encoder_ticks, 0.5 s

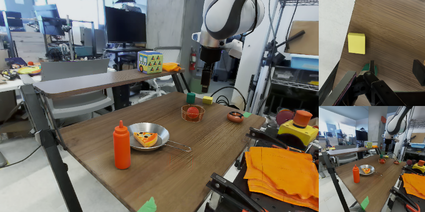R joints -10 29 -10 -117 -10 155 -32, 587 -232 98, 8 -19 -98, -38 90 -21, 61. Camera 262 423 293, 61 -70 -38, -74 -67 6
1933,2380,1932,713,1930,3812,1680,61

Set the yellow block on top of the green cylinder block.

1957,2429,1874,757,1890,3841,1731,61
